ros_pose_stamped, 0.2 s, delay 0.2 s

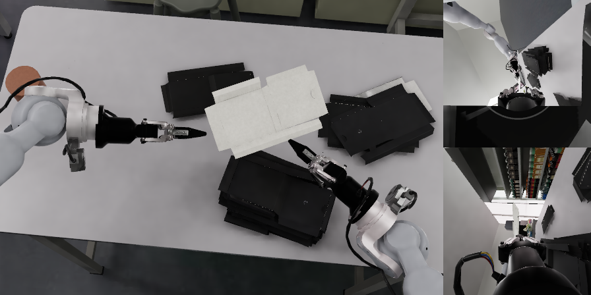R 535 -139 176, 52 83 18, 16 11 -98, 0. L 514 40 210, 16 -97 -18, 32 23 -92, 35. Camera 141 -54 1117, 36 5 -93, 14 -99 0
right_pose: {position: {x: 0.5347, y: -0.1386, z: 0.1764}, orientation: {x: -0.621, y: 0.155, z: -0.241, w: 0.729}}
right_gripper: {position: 0.0000}
left_pose: {position: {x: 0.5140, y: 0.0400, z: 0.2097}, orientation: {x: 0.074, y: 0.765, z: -0.617, w: 0.166}}
left_gripper: {position: 0.0353}

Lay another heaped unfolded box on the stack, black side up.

right_pose: {position: {x: 0.5337, y: -0.1378, z: 0.1753}, orientation: {x: -0.621, y: 0.156, z: -0.240, w: 0.730}}
left_pose: {position: {x: 0.5244, y: 0.0080, z: 0.2060}, orientation: {x: 0.082, y: 0.766, z: -0.616, w: 0.166}}
left_gripper: {position: 0.0243}
